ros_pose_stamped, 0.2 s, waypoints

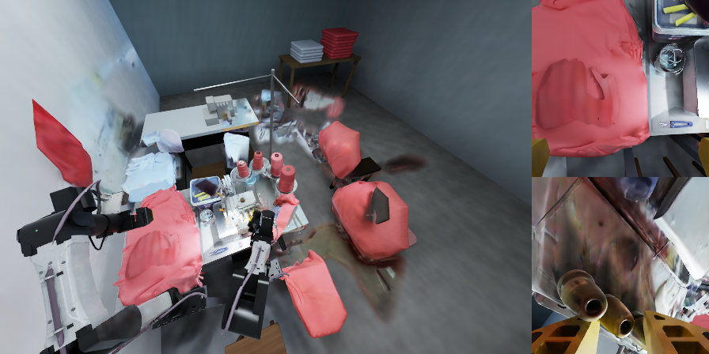R 263 -219 188, 82 13 -55, -49 65 -58, 28. L 274 207 431, 45 -3 -89, -1 -100 3, 94. Camera -83 -173 976, 57 -20 -80, -32 -95 0
right_pose: {position: {x: 0.2630, y: -0.2187, z: 0.1880}, orientation: {x: -0.391, y: 0.789, z: -0.140, w: 0.453}}
right_gripper: {position: 0.0275}
left_pose: {position: {x: 0.2743, y: 0.2073, z: 0.4305}, orientation: {x: 0.973, y: -0.002, z: 0.231, w: 0.016}}
left_gripper: {position: 0.0940}

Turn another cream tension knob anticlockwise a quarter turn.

right_pose: {position: {x: 0.2627, y: -0.2195, z: 0.1872}, orientation: {x: -0.380, y: 0.795, z: -0.135, w: 0.453}}
right_gripper: {position: 0.0215}
left_pose: {position: {x: 0.2743, y: 0.2073, z: 0.4307}, orientation: {x: 0.973, y: -0.002, z: 0.231, w: 0.016}}
